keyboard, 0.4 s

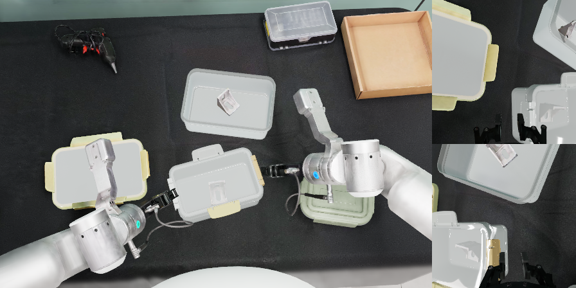R 112 995 350, -49 82 28, 87 43 25, 23. L -113 994 287, 25 82 51, 86 -43 27, 24. Camera 1055, 0 93 38, 100 0 0

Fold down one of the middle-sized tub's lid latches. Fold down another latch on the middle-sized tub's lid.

R> d7 r3 w3 L> a8 r3 s1
